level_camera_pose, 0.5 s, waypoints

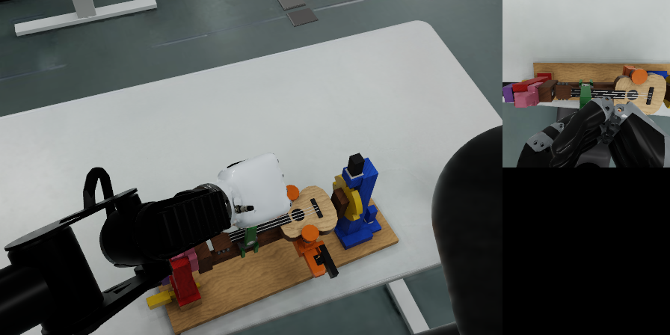R 374 817 490, -36 83 -42, -76 0 65, 34, tips -46 121 179, -51 177 197, -52 124 145, -72 130 134, -91 136 124. L -3 646 381, -5 99 12, 91 -1 40, 14, tips 52 116 185, 55 168 195, 55 125 144, 76 130 135, 96 133 126. Camera 858, 0 82 58, 100 0 0
R593704373464583458424500565034t500500500i500500500m500500500r500500500l500500500 L499662345495599512591499540014t500500500i500500500m500500500r500500500l500500500

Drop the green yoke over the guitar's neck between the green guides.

R593704373464583458424500565039t500501500 L500664345496599512592499540000
